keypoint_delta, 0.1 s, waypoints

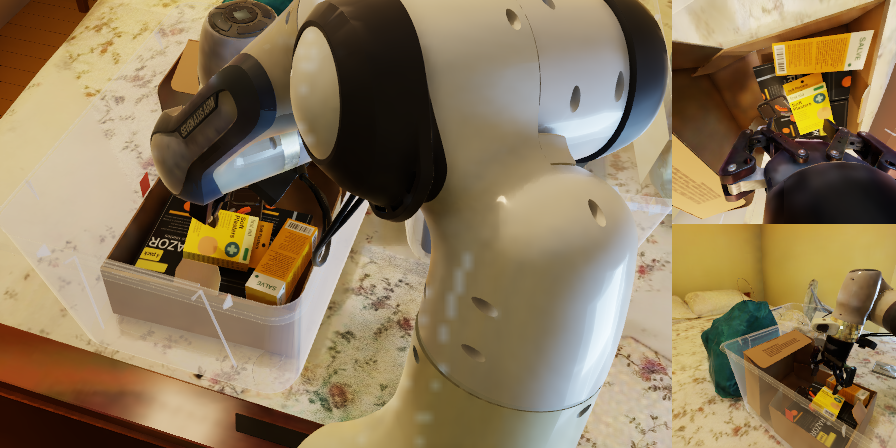R -147 770 720, -16 97 17, -49 8 -87, 88. Camera 936, 0 75 66, 100 0 0

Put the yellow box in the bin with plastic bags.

R499496492481503493515499487
